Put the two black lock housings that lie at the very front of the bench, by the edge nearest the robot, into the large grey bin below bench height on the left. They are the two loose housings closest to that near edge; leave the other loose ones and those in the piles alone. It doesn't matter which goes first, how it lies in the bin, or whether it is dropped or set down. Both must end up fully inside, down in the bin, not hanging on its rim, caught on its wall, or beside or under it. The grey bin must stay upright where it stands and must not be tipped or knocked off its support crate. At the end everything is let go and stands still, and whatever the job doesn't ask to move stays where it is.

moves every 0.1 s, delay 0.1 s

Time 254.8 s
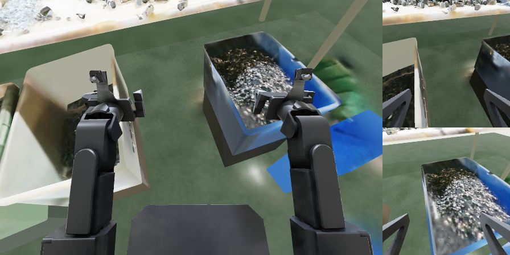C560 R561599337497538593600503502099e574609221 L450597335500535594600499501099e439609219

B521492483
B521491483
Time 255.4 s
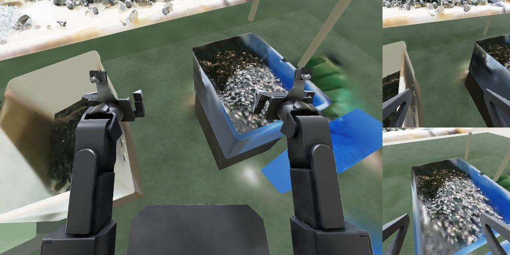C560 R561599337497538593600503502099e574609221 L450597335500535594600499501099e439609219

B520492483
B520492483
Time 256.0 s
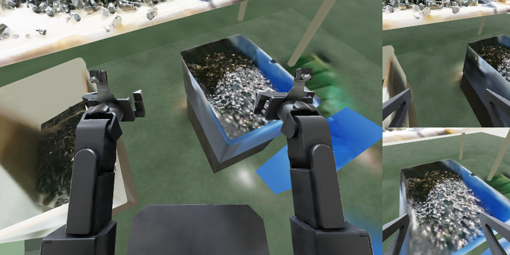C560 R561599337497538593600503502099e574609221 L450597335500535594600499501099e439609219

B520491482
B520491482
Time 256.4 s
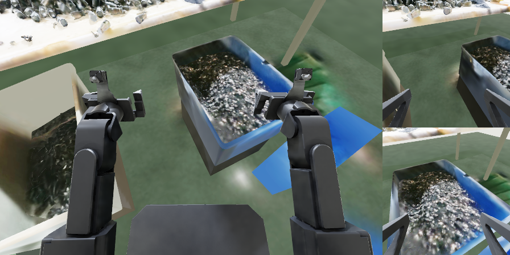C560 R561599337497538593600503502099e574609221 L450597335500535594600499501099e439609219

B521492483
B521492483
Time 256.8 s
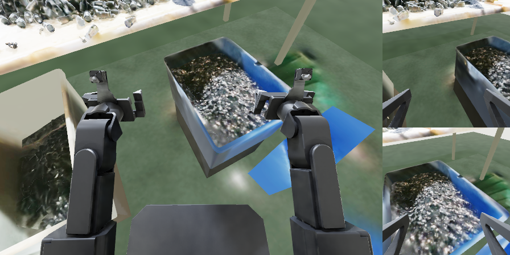C560 R561599337497538593600503502099e574609221 L450597335500535594600499501099e439609219

B520499489
B520503492
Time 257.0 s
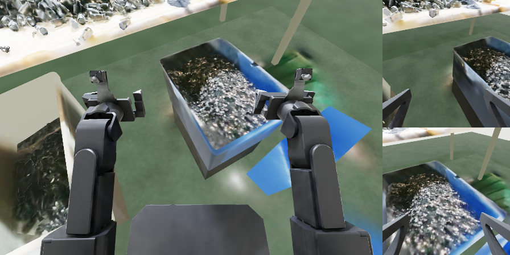C560 R561599337497538593600503502099e574609221 L450597335500535594600499501099e439609219

B520505494
B520506494
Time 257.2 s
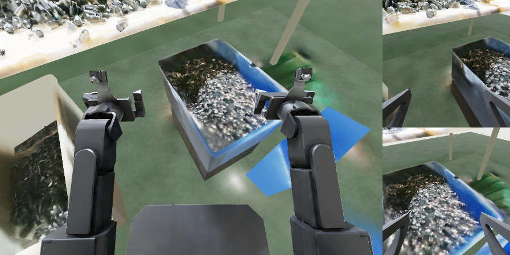C560 R561599337497538593600503502099e574609221 L450597335500535594600499501099e439609219

B520506494
B520506494
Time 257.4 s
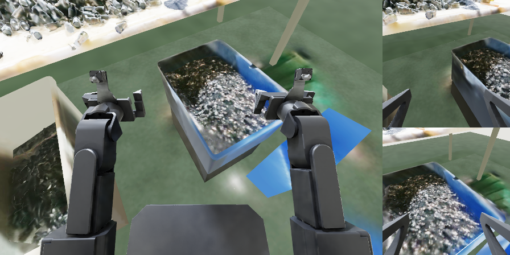C560 R561599337497538593600503502099e574609221 L450597335500535594600499501099e439609219

B521506494
B521506495
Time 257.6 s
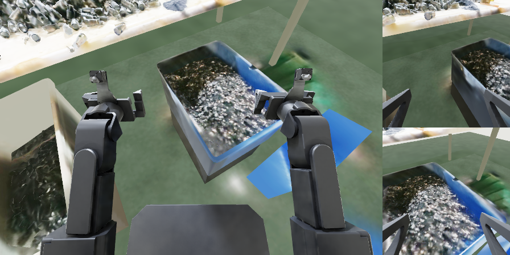C560 R561599337497538593600503502099e574609221 L450597335500535594600499501099e439609219

B521506495
B521506494
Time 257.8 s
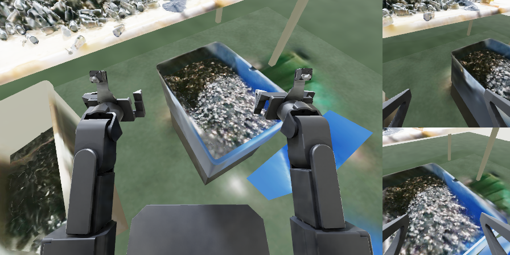C560 R561599337497538593600503502099e574609221 L450597335500535594600499501099e439609219

B520506494
B520506494
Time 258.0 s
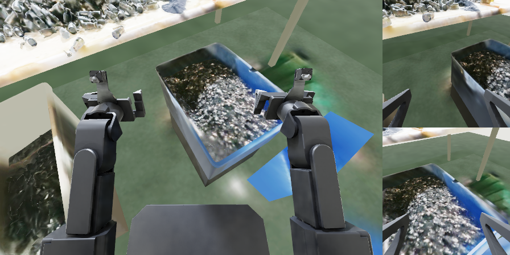C560 R561599337497538593600503502099e574609221 L450597335500535594600499501099e439609219

B520506494
B520506495
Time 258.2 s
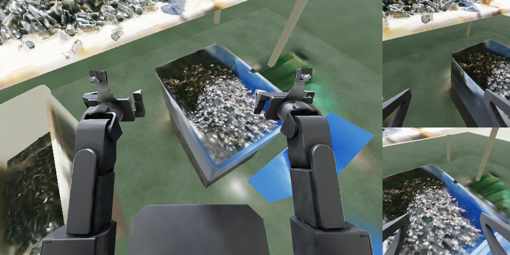C560 R561599337497538593600503502099e574609221 L450597335500535594600499501099e439609219

B520506495
B520506494
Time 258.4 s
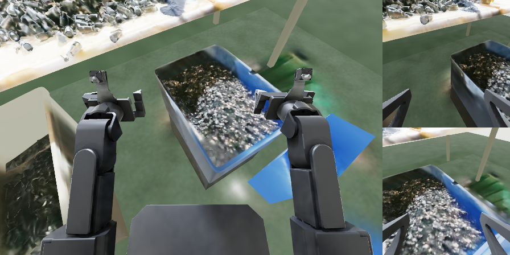C560 R561599337497538593600503502099e574609221 L450597335500535594600499501099e439609219

B520506494
B520506494
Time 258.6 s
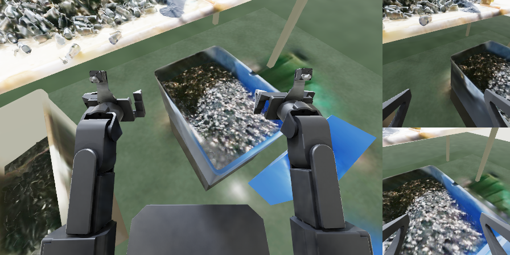C560 R561599337497538593600503502099e574609221 L450597335500535594600499501099e439609219

B521506494
B521506495
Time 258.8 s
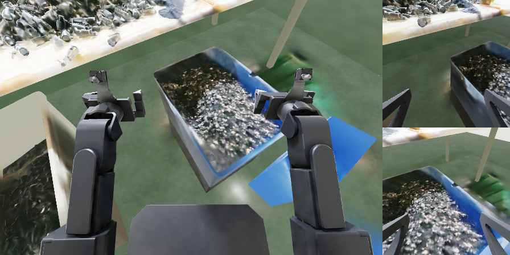C560 R561599337497538593600503502099e574609221 L450597335500535594600499501099e439609219

B521506495
B521506494
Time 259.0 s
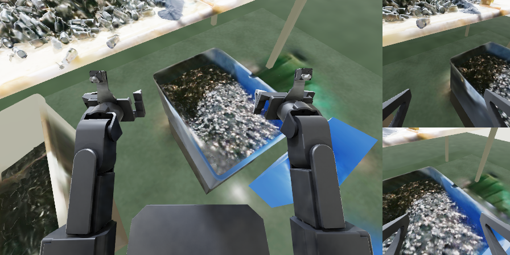C560 R561599337497538593600503502099e574609221 L450597335500535594600499501099e439609219

B520506494
B520506494
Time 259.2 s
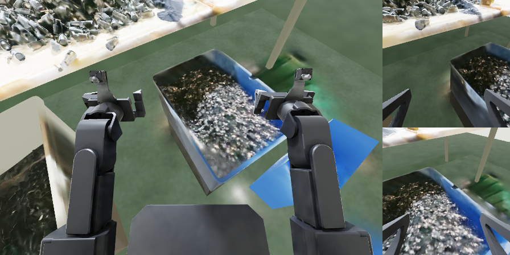C560 R561599337497538593600503502099e574609221 L450597335500535594600499501099e439609219

B520506494
B520506495
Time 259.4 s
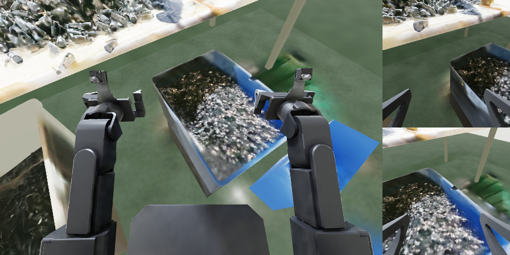C560 R561599337497538593600503502099e574609221 L450597335500535594600499501099e439609219

B520506495
B520506494
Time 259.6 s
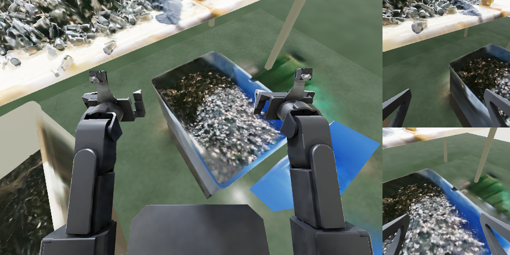C560 R561599337497538593600503502099e574609221 L450597335500535594600499501099e439609219

B520506494
B520506494
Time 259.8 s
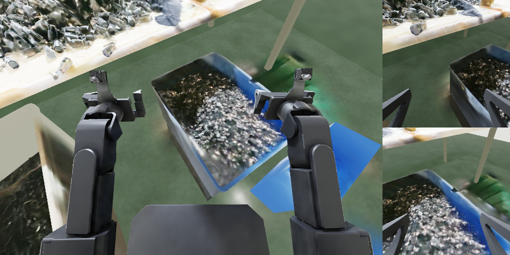C560 R561599337497538593600503502099e574609221 L450597335500535594600499501099e439609219

B516504496
B512503498
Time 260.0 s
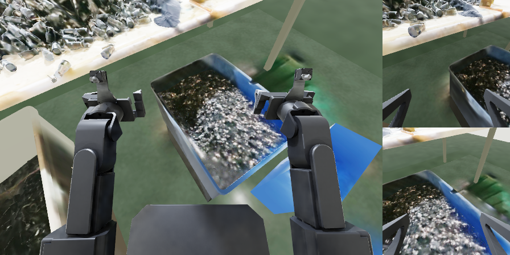C560 R561599337497538593600503502099e574609221 L450597335500535594600499501099e439609219

B507501499
hold
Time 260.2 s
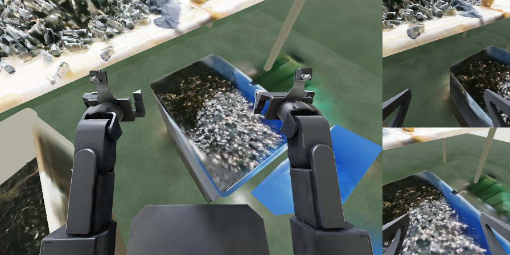C560 R561599337497538593600503502099e574609221 L450597335500535594600499501099e439609219

hold
hold
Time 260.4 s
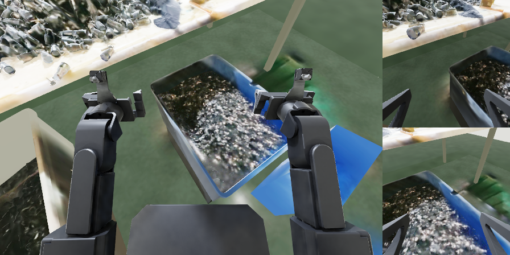C560 R561599337497538593600503502099e574609221 L450597335500535594600499501099e439609219

L494494505497502500495
L489488511495505501495
L474473524494508503484
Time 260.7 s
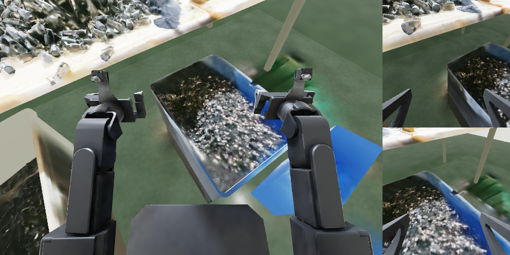C560 R561599337497538593600503502099e574609221 L451598336504540592600497497096e437608221

L464468530490509504487
L457469535490508506481
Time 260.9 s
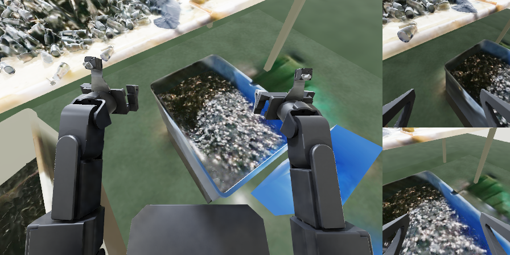C560 R561599337497538593600503502099e574609221 L448593340511546588599497489085e430606229

L459474535489509505489
L459484535487509505481
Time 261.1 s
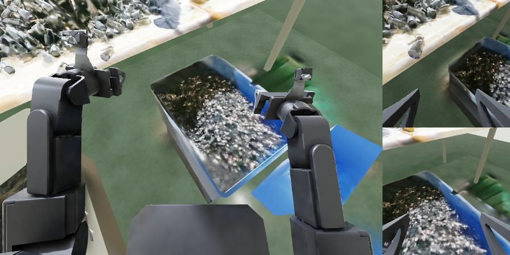C560 R561599337497538593600503502099e574609221 L442587346517553583598499481072e420601239

L456486537488508505488
L462492532489506504486
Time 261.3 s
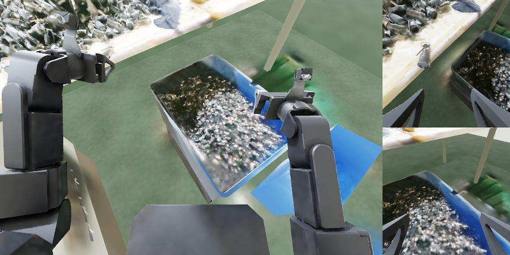C560 R561599337497538593600503502099e574609221 L435583352522560577596500473060e412595249

L468498526490505503494
L482504517492505502493e476472517
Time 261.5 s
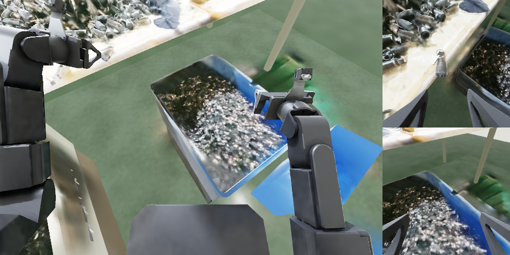C560 R561599337497538593600503502099e574609221 L429580357523564573595501470053e407589255

L484504513494502502500e479476511
L489503505496501502500
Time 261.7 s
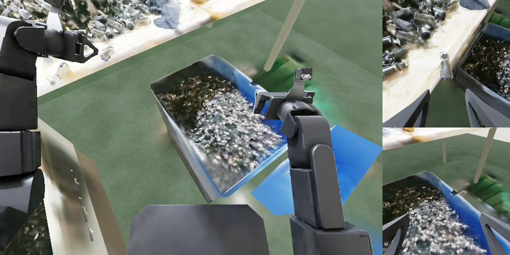C560 R561599337497538593600503502099e574609221 L426580361526568568594500465048e402583259

L495502503
L500502501
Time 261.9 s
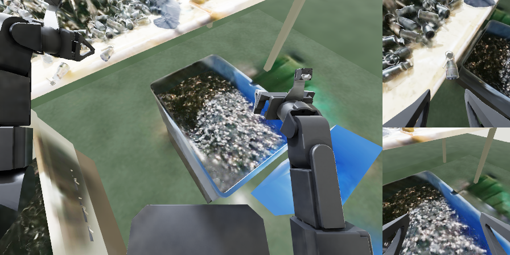C560 R561599337497538593600503502099e574609221 L424580362525570567594500465047e400581260

L499502501
L499502501
hold
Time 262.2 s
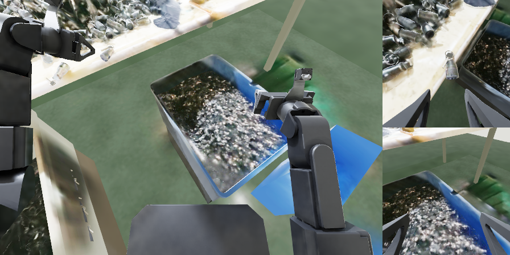C560 R561599337497538593600503502099e574609221 L424581362526570567594499465047e400581260

hold
hold
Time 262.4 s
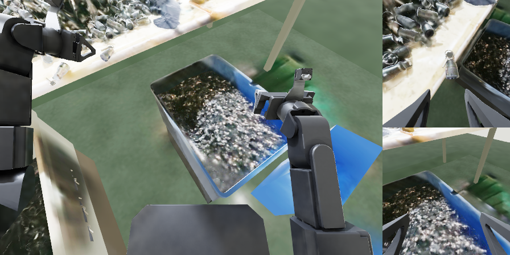C560 R561599337497538593600503502099e574609221 L424581362526570566594499465047e400581260

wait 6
L503500501496498502500
L506501502493497503500
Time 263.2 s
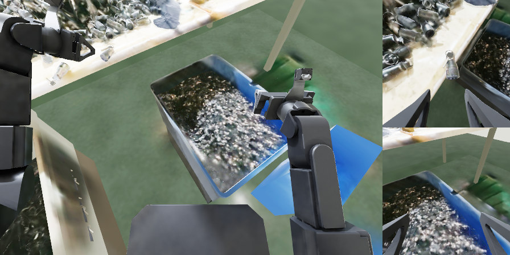C560 R561599337497538593600503502099e574609221 L424582362525572565594499465047e400580260

L514504509491496504500
L518510512488494504500e505487526
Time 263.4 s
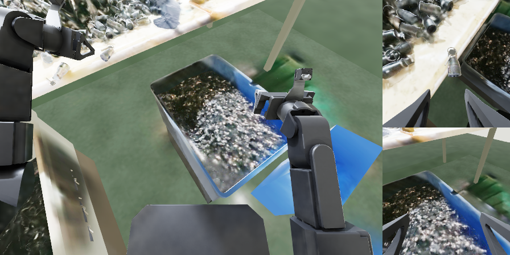C560 R561599337497538593600503502099e574609221 L423581362519576562595501469047e400579263

L524522518491498500500e505488522
L516530519496502501500
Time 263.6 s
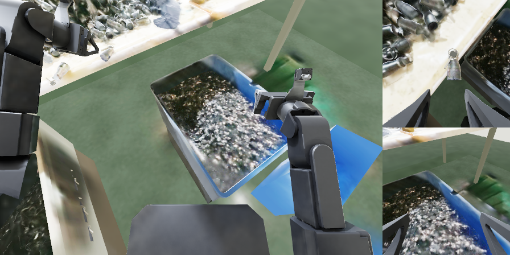C560 R561599337497538593600503502099e574609221 L425583365516580558596500473047e401577266

L505526511497499500500
L506521508
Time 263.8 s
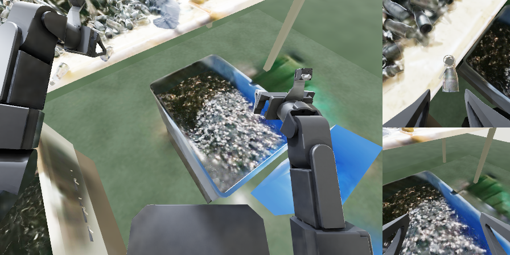C560 R561599337497538593600503502099e574609221 L428587369516581556596501472047e401575269

L512516510e504498507
L510516509e502496506
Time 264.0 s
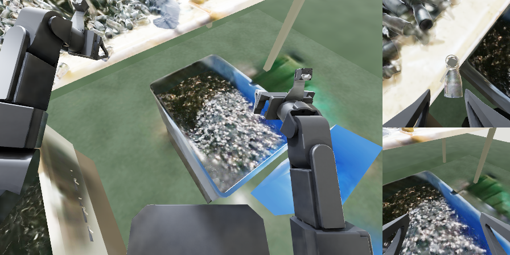C560 R561599337497538593600503502099e574609221 L428591371515582556596501473047e402575271

L507513505
L503506503499500499460
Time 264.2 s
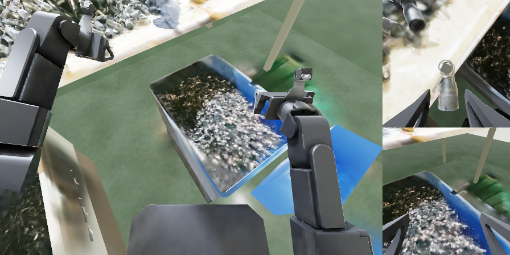C560 R561599337497538593600503502099e574609221 L430594372515582555596501472047e402574272

L503502501500500499460
L503500501500500499468
